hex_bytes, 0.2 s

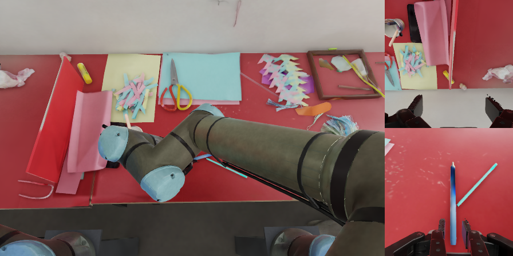R 2 719 217, 54 83 15, 27 0 -96, 27. L -407 347 295, -1 89 45, -100 -1 0, 87. Camera 754, 1 91 41, 100 -1 0

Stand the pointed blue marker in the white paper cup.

7C67FC851800800800B2D80080080080080080000A
